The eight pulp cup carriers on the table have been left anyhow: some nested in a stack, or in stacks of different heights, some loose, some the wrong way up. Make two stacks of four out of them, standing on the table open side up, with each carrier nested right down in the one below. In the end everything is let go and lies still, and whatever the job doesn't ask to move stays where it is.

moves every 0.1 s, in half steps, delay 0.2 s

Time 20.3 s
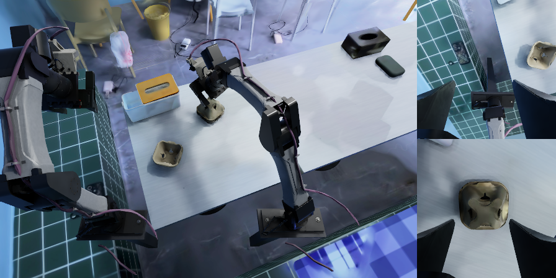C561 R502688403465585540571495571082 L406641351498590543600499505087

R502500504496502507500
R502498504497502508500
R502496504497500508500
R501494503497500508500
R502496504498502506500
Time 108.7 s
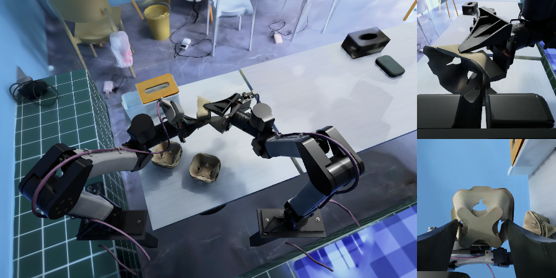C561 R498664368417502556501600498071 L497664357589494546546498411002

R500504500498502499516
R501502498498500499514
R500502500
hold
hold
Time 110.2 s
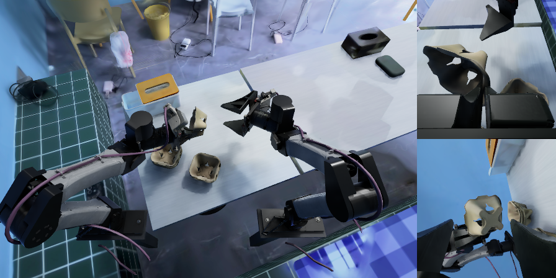C561 R518664365421527556521596484086 L492671347588525540539509408002

R519464493526488486500 L510502485521502545499
R503488495515490495500 L509506487521502545499
R503498495506494499500 L509508487520500546499
R502496497 L506512487518500547499
R504496498 L508518488516500549499
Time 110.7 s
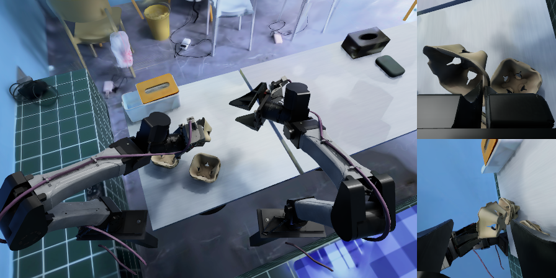C561 R523657364422530555533594495086 L494674340580548536528524407002

R502496497 L506526490514500549499
R501496498 L508528488513500551499
L506526487514498549499
L507524485514498549499
L507524485514498549499
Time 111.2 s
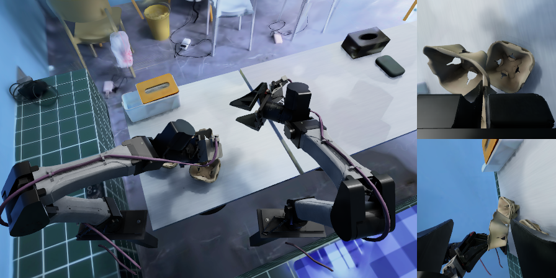C561 R523657364421529554533594497086 L495678331560572535510537408002

L510526485512498548499
L507518497510496533499
L507516497511496528499
L504516493509496530499
L509520489507498530499
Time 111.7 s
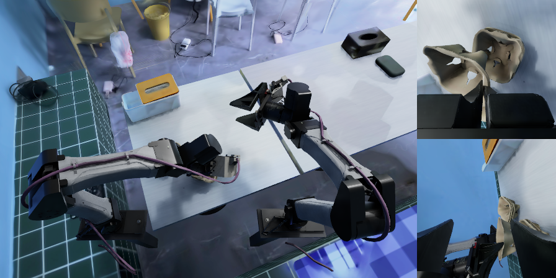C561 R523657364421529554533594497086 L496682327540584537496542409002

L506520494506496520499
L506516499506494516499
L503514495505494518499
L508518491504496519499
L506520490503496521499
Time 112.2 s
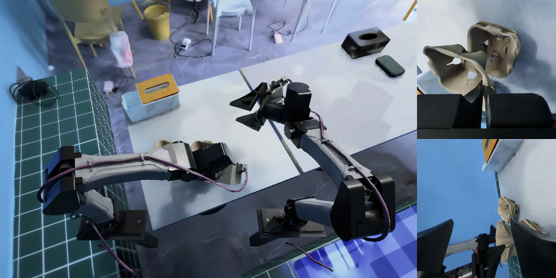C561 R523657364421529554533594497086 L497683324527588539487544411002

L506520490503496521499
L507516497503496514499
L506514499505494508499
L503512502504494505499
L503510502502494504499
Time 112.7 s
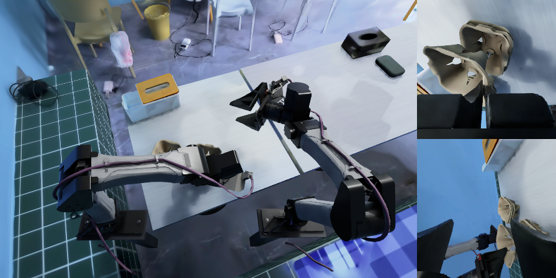C561 R523657364421529554533594497086 L497684322518590540481543412002

L502512501502496504499
L502514501502496504499
L502512501
L502508501
hold
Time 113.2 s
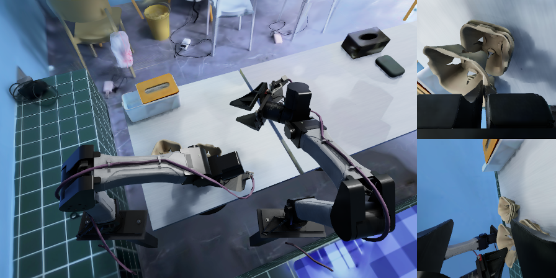C561 R523657364421529554533594497086 L497685322516590541482543412002

hold
hold
hold
L498522499500504500499
L497538498501506503499
L487554494499508509499
